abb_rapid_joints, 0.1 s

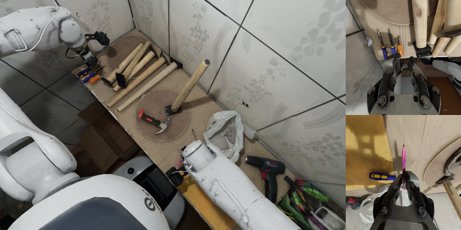R joints -144 88 136 -106 -72 -40 -2, 307 11 73, -1 12 -99, 4 99 12, 7. L joints 95 24 -61 -81 -23 -22 -54, 274 635 131, 0 0 -100, 0 -100 0, 18. Camera 232 30 840, 20 21 -96, 73 -69 0
T_ROB_R: MoveAbsJ [-144.5,87.6,135.6,-106.1,-72.1,-40.2,-2.4], vmax, fine, tool0;
T_ROB_R: g_MoveTo 6.6;
T_ROB_L: MoveAbsJ [94.9,24.0,-61.4,-80.7,-23.4,-22.0,-53.8], vmax, fine, tool0;
T_ROB_L: g_MoveTo 18.3;

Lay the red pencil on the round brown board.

T_ROB_R: MoveAbsJ [-148.4,97.3,137.2,-92.6,-72.5,-40.6,-7.3], vmax, fine, tool0;
T_ROB_R: g_MoveTo 0.0;
T_ROB_L: g_MoveTo 19.5;
